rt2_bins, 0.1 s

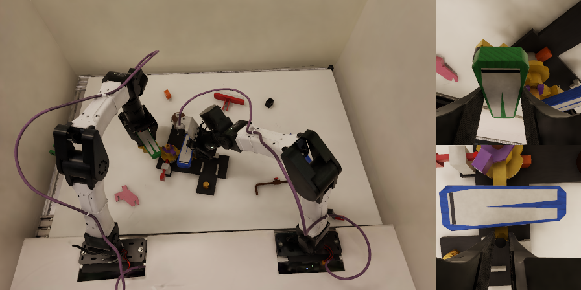R 305 39 85, 17 69 -71, 97 -25 0, 16. L 348 210 123, 0 2 -100, 53 -85 -2, 44. Camera -169 -24 945, 51 -1 -86, -4 -100 -1

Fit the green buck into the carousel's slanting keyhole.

0 128 128 128 128 128 128 255 128 128 128 128 128 128 170
